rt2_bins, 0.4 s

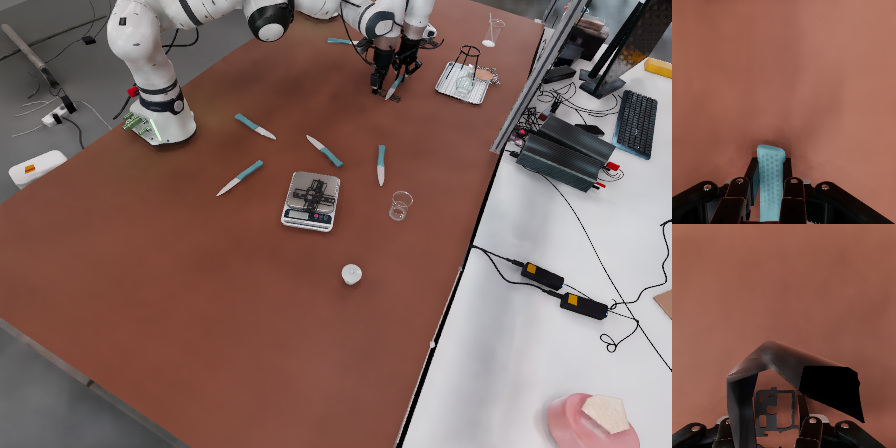R 475 91 11, 0 -1 -100, 2 100 -1, 40. L 528 211 15, -3 -2 -100, 100 1 -3, 23. Camera 866 -1163 848, -21 55 -81, 88 46 8

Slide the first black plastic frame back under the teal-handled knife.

0 128 128 128 128 128 128 254 128 127 128 128 128 128 255
